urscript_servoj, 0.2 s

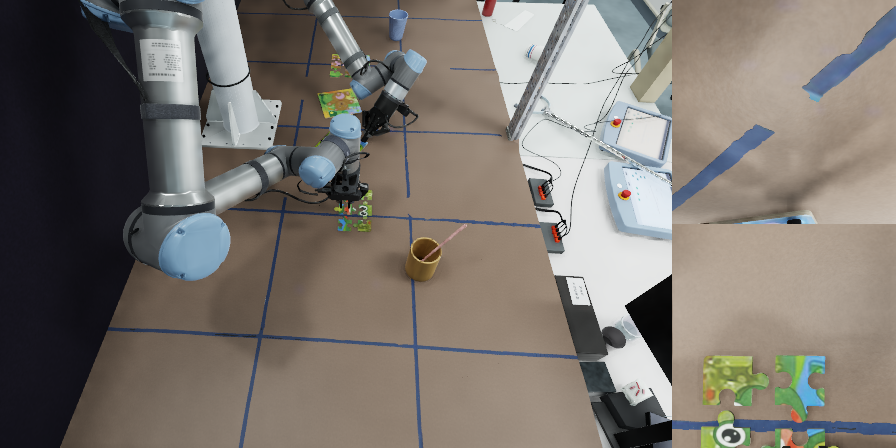R joints 38 -87 107 -73 114 150, 392 -397 50, 0 0 -100, -100 0 0, 21. L joints -36 -162 -18 -152 -152 239, 450 -77 19, -49 -43 -76, 66 -75 0, 0. Camera 408 -1134 1004, -3 57 -82, 100 5 0
servoj([0.6626, -1.5213, 1.8675, -1.2662, 1.9847, 2.6218]) # right
rq_move(194) # right
servoj([-0.6214, -2.8341, -0.3133, -2.6601, -2.6498, 4.1637]) # left
rq_move(255) # left

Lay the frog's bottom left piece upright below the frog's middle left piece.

servoj([0.6042, -1.4302, 1.8352, -1.3013, 1.9469, 2.4491]) # right
servoj([-0.6199, -2.8311, -0.3109, -2.6569, -2.6479, 4.1645]) # left
